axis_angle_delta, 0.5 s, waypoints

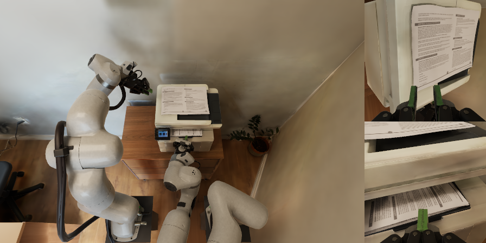R 387 -66 266, 90 -24 -37, -26 -97 1, 0. L 601 152 443, 5 -64 -76, 7 -76 64, 26. Camera -85 -31 1348, 48 -1 -88, 0 -100 1

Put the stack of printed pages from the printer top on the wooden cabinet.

right position: 3.7 0.0 -2.7; rotation: -0.19 -0.98 -0.08 1.3; gripper: 0.0
left position: 0.0 0.0 0.1; rotation: 0.66 0.39 -0.64 0.1; gripper: 2.5
